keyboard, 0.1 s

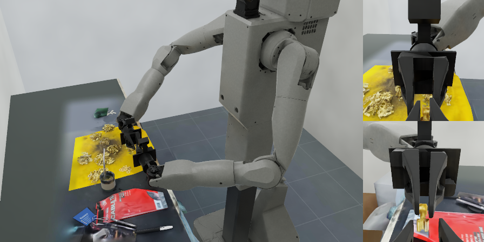R -204 967 1202, 41 0 -91, -91 0 -41, 23. L -193 949 1184, -41 0 91, 91 0 41, 9. Base. Camera 1138, 0 57 83, 100 0 0

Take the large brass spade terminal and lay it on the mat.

R> d2 w1 q1 L> x9
